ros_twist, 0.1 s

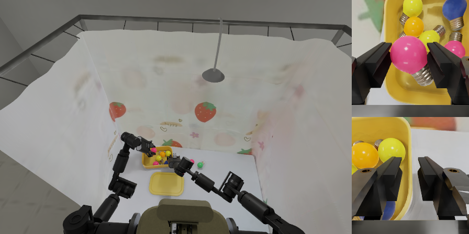R 572 81 52, 69 17 -70, 13 -99 -11, 20. L 577 222 119, 29 -35 -89, -95 -16 -25, 42. Camera -85 19 1225, 67 4 -74, 5 -100 0

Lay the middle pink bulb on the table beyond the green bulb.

right_twist: {linear: {x: -0.051, y: -0.065, z: 0.183}, angular: {x: -0.01, y: 0.09, z: 0.07}}
right_gripper: {position: 0.021}
left_twist: {linear: {x: 0.003, y: 0.007, z: 0.000}, angular: {x: 0.00, y: 0.00, z: 0.00}}
left_gripper: {position: 0.039}
